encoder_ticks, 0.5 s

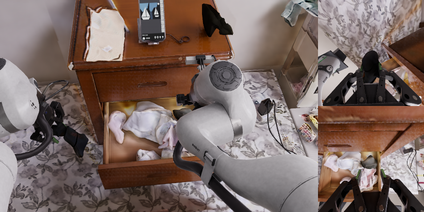R joints 3 -32 22 -145 6 142 16, 456 -115 367, 47 6 -88, 11 -99 -1, 67. L joints 18 -28 -7 -146 -16 118 -48, 399 335 284, 6 -18 -98, 92 -36 12, 49. Camera -118 15 1123, 60 -1 -80, -2 -100 0
2078,1679,2299,401,2117,3662,2232,67,2248,1727,1965,391,1868,3388,1505,49

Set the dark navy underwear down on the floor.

2049,1711,2357,333,2092,3777,2297,70,2234,1867,1970,268,1838,3651,1587,10
